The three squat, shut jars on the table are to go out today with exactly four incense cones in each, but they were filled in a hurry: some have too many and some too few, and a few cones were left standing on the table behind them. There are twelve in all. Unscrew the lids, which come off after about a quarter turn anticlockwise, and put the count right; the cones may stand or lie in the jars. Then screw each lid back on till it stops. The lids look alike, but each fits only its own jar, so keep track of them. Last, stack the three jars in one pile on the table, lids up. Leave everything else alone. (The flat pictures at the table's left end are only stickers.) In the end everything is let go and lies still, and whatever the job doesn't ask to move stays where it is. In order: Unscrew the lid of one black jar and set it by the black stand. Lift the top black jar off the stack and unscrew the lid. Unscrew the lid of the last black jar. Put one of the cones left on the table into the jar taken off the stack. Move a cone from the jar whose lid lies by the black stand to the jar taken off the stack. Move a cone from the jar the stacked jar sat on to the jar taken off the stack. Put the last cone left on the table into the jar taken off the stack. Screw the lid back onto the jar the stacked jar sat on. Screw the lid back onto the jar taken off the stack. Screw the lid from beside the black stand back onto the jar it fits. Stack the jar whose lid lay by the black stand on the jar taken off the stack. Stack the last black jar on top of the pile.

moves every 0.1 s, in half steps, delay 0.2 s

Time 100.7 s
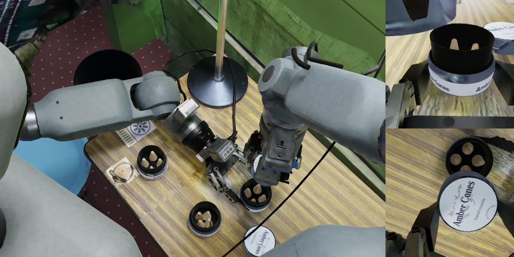C563 R538723334501600501404501528060e558581276 L535738323569527433430500429062e398704349

R489506494499490499490
R496504496
R497502497
hold
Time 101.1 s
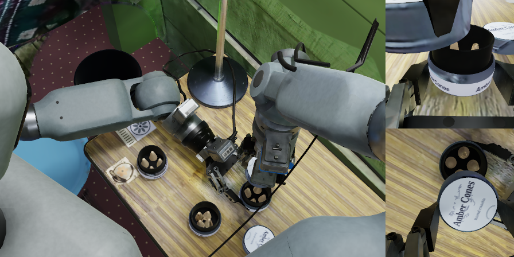C563 R535724334501600500402501521060e556580279 L535738323569527433430500429062e398704349

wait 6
R495502480500500500504
R491504459
R494502464
R496504479
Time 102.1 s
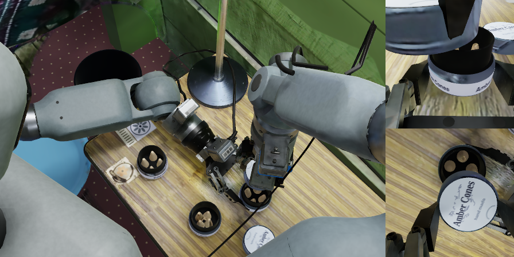C563 R534725331501600501402500520060e557580278 L535738323569527433430500429062e398704349

R500506486e487486504
R500510486e487488509
R502512490
R502518496
